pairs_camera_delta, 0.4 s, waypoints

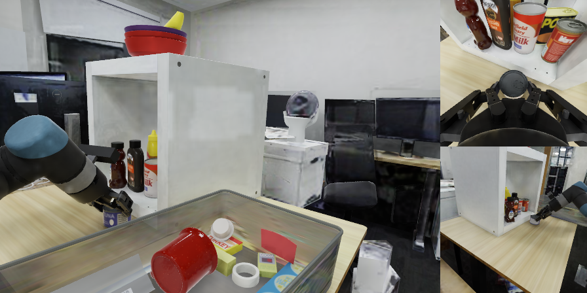R -259 153 668, 15 60 79, 96 10 -26, 64. Camera 330, 4 -98 -18

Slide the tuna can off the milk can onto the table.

position x=+0 y=+0 z=-2 rotation rx=+0.0 ry=-0.1 rz=+0.2 grip=+21
